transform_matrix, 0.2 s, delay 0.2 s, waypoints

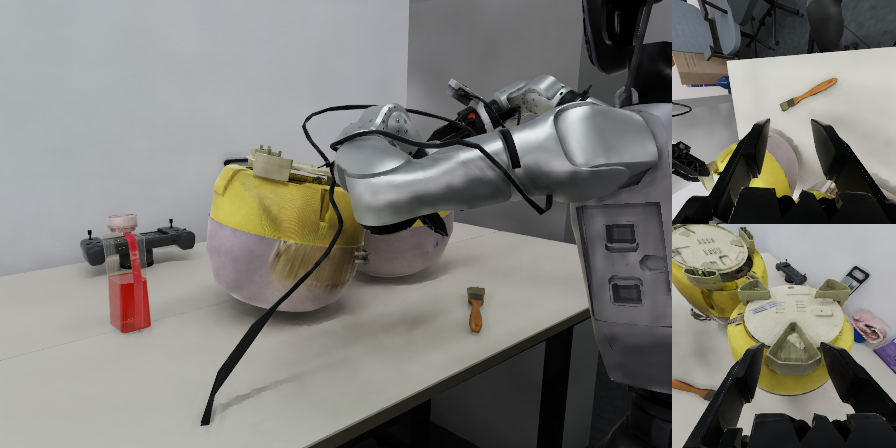R 426 -153 241, 61 62 -48, 76 -62 16, 60. L 239 34 163, -12 -64 -76, -5 76 -64, 43. Camera -239 652 319, 74 -64 -21, -65 -76 0
right matrix: 0.199 0.764 0.613 0.426 0.471 -0.623 0.624 -0.153 0.859 0.165 -0.484 0.241; gripper: 0.060
left matrix: -0.991 -0.050 -0.122 0.239 0.041 0.764 -0.644 0.034 0.126 -0.643 -0.755 0.163; gripper: 0.043

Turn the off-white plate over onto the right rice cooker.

right matrix: 0.156 0.781 0.604 0.424 0.466 -0.598 0.652 -0.145 0.871 0.180 -0.458 0.251; gripper: 0.019
left matrix: -0.992 -0.047 -0.120 0.239 0.040 0.769 -0.638 0.033 0.122 -0.638 -0.760 0.161; gripper: 0.044
